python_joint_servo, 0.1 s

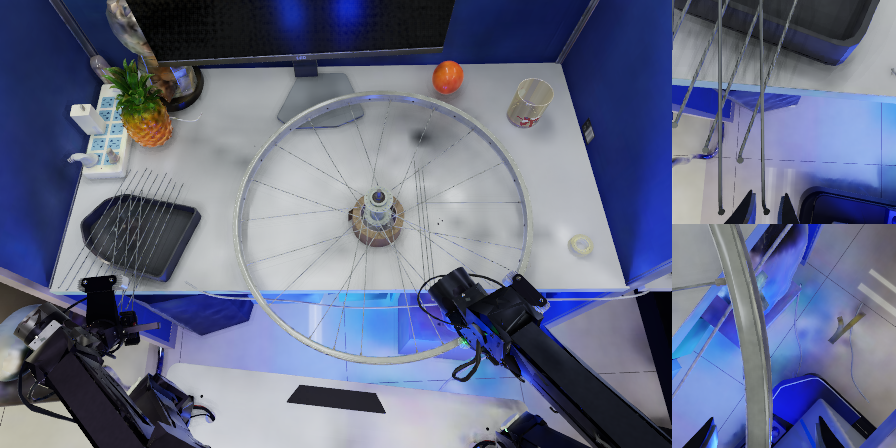R joints 38 69 49 -67 25 83, 193 -243 97, 26 -31 -91, -72 -69 3, 43. L joints 59 46 27 -48 24 44, 147 417 52, 50 8 -86, 20 -98 2, 11. Camera 12 -14 886, 40 7 -91, 11 -99 -2
right.servo_j([0.668, 1.196, 0.859, -1.171, 0.435, 1.454])
right.gripper.move(0.043)
left.servo_j([1.036, 0.807, 0.471, -0.846, 0.420, 0.767])
left.gripper.move(0.011)

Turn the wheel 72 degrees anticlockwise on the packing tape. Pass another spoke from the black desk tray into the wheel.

right.servo_j([0.668, 1.209, 0.832, -1.126, 0.434, 1.456])
right.gripper.move(0.044)
left.servo_j([1.012, 0.820, 0.448, -0.793, 0.397, 0.731])
